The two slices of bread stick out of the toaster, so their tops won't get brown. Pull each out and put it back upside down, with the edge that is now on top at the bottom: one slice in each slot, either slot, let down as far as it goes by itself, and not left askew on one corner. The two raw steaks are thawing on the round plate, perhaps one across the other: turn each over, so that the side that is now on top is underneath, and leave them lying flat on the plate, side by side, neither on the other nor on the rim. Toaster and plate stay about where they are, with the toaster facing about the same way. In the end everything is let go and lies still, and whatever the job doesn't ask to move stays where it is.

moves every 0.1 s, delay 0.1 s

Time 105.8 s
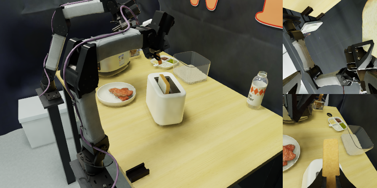C532 R517589486502547588593467515007 L488589495530538412588453509079

R526525494482497515500 L505532505513503496500
R523530489482497517500 L506537505516504494500
R520533485482497519500 L506541506519505494500
R515530486485497518500 L505541506518504495500
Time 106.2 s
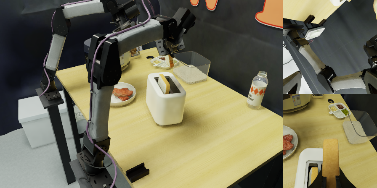C532 R531593486497559581596480519007 L488593496531545416583445501079

R510532485486497517500 L503545506520506495500
R503534484488496517500 L502548507522508494500
R497531488491496514500 L501548509524510492500
R494529491494497512500 L499549510525512492500
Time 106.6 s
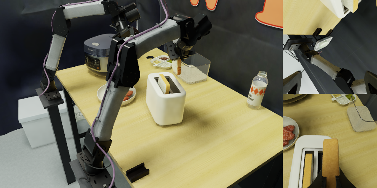C532 R538600482490566574598492520007 L488600497530556422577438486079

R490521495496497509500 L498550511526513493500
R489515498498497508500 L497549512526514493500
R491512499498498507500 L496548512526515494500
R491512499498498507500 L494548513526516495500
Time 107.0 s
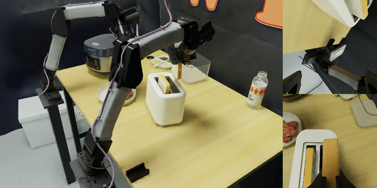C532 R538603481488567573597494522007 L487609499528568432567436463079

R491512499498499507500 L493546514526518495500
R492511499498499506500 L492545515526518496500
R492511499498499506500 L491544517526519497500
R492509500499499506500 L490543517525520498500
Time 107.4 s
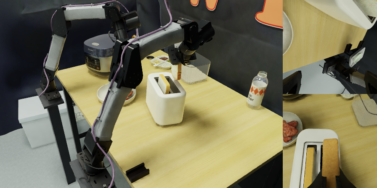C532 R537603481487568572597495522007 L485616501524579443554440440079

R492509499499499506500 L489541518525521499500
R492509499499499506500 L489541518525521499500
R492508500499499505500 L488540518524522501500
R493507500499499505500 L487539519524523501500
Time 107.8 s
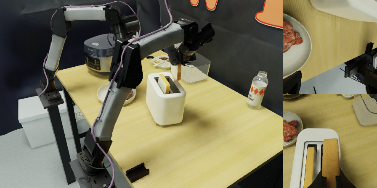C532 R537604481487568572598496522007 L483622505519587455538452421079

R493506500499499505500 L487535519523523502500
R492506500499499505500 L486535520523524503500
R492506500499499505500 L486533520523524504500
R492506500499499505500 L485533521523524504500
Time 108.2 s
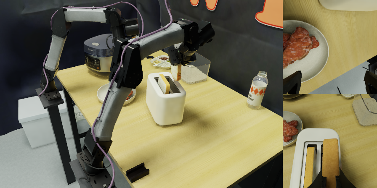C532 R537604481487568572598496522007 L480627508514594468518466408079

R493506500499499505500 L484533521522525506500
R493506500499499505500 L484531522522525506500
R493506499499499505500 L485527522521525506500
R493506500499499505500 L485526521521525507500
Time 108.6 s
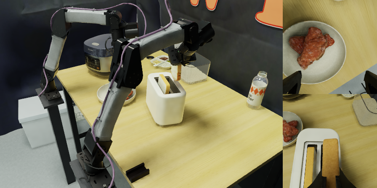C532 R537604481487568572597496522007 L477632512508598481496482402079

R493506500499499505500 L487522517516519507500
R493506499499499505500 L489522516514516507500
R493506499499499505500 L489523515512513507500
R493506499499499505500 L490523513512511507500
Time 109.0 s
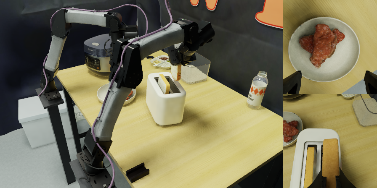C532 R537604481487568572597496522007 L475634515505599491481492402079

R493506499499499505500 L492522511510509506500
R493507499499499505500 L495521508508506505500
R494506500499499504500 L496522508507505504500
R496504500499499503500 L497522508506504504500
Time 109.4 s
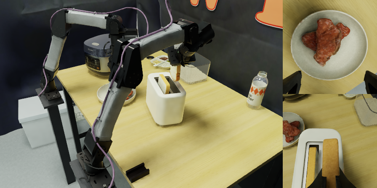C532 R536605481484568572597499522007 L473637516502600495476495403079

R497502500 L498518507506503503500
R498502500 L499514506505502503500
R498502501 L499513506505502503500
R499502501 L498513506505502503500
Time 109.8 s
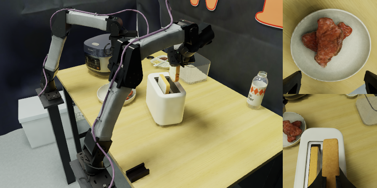C532 R536605481484568572597500523007 L473639516502600495475496403079

R499502501 L498512506505502503500
L498512506505502503500
R499502501 L497512506505502504500
R499502501 L497513506505502504500
R499502501 L497513506505502504500
R499501501 L497512506505502504500
L497513506505502504500
L497512506505502504500
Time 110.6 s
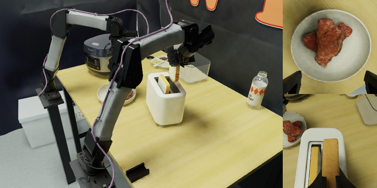C532 R535605481483568572597500523007 L474639516502600495474496403079

L497513506505502504500
L497512506505502504500
R500504502 L497513506505502504500
R500506502 L497512506505502504500
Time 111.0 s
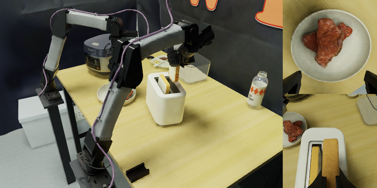C532 R535606481483568571597501523007 L474639516502600495474496403079

R500508502 L497512506505502504500
R500511501 L497512506505501504500
R500510501 L497512505505501504500
R500508501 L497512505504501504500
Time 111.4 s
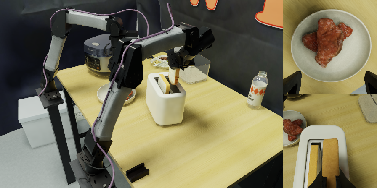C532 R536610481481568570597503523007 L474639516502600496474496403079

R500506501502500497500 L497512505504501504500
R500504501502500497500 L497512506504501504500
R499505500503500496500 L497513506504501504500
R499506500503500496500 L497512506504501504500
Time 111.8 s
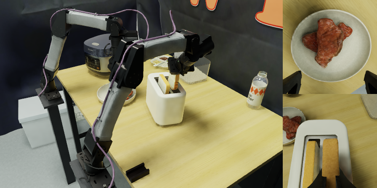C532 R536617481480569570597505523007 L474639516502600496474496404079

R499508500503500496500 L497512506505501504500
R500505501504500495500 L497512506505501504500
R501501501504500494500 L497512506504501504500
R500497501504500494500 L497512506504501504500
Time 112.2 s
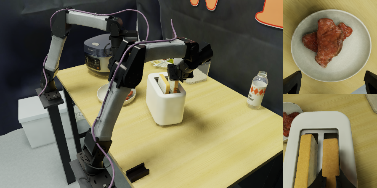C532 R536624481479569569597506523007 L474639516502600496474496404079

R501493501504500494500 L497512506504501504500
R500493500504500495500 L497513506504501504500
R500493500503500495500 L497512506505501504500
R500494499503500496500 L497512505504501504500
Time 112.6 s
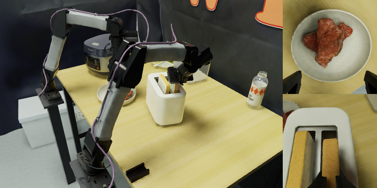C532 R536627481480569570597505523007 L474639516502600496474497403079

R500495499502500496500 L497511505504501503500
R500497499502500496500 L497511504504501503500
R499496499501500496500 L497511504504501503500
R500496498501501496500 L497510504503501503500
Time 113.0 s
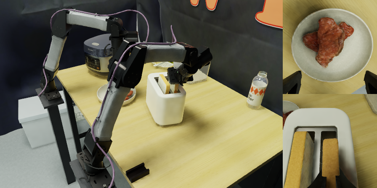C532 R536627482480567571597504523007 L473639517501600497474497403079

R500496498501501497500 L497510504503501503500
R500496498500501497500 L498510504503501503500
R500497498500501497500 L498510504503501503500
R500496498500501497500 L498510504503501503500
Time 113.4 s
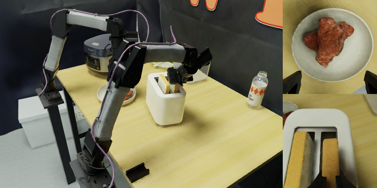C532 R536627482481567572597503523007 L473640517501600497474497403079

R500497497500501497500 L498510504503501503500
R500496497500501497500 L498510504503501503500
R500496497500501497500 L498509503503501503500
R500496497500501497500 L498506502502501502500
R500497497500501497500 L499503501
R500497497500501497500
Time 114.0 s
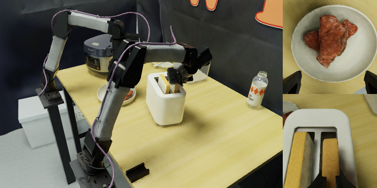C532 R536626482481567572597502524007 L473642518499600499473499404079

R500497498
R500497498
R500497498
R500497498499501498525 L500512499500502499500
